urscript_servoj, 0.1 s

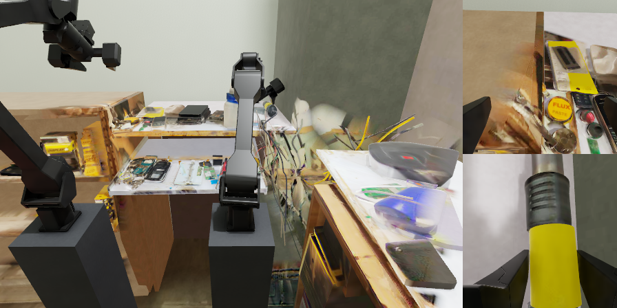R joints -6 140 126 -42 25 -26, 587 -347 140, 46 -48 -75, 6 -82 56, 31. L joints 1 69 75 -44 0 -1, 354 215 336, 79 1 -62, 3 -100 1, 86. Camera -431 -188 465, 88 0 -48, 0 -100 0
servoj([-0.1071, 2.4410, 2.2027, -0.7389, 0.4412, -0.4495]) # right
rq_move(164) # right
servoj([0.0165, 1.2103, 1.3129, -0.7645, -0.0019, -0.0191]) # left
rq_move(0) # left

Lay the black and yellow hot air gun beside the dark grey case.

servoj([-0.1070, 2.4383, 2.2235, -0.7600, 0.4407, -0.4488]) # right
rq_move(196) # right
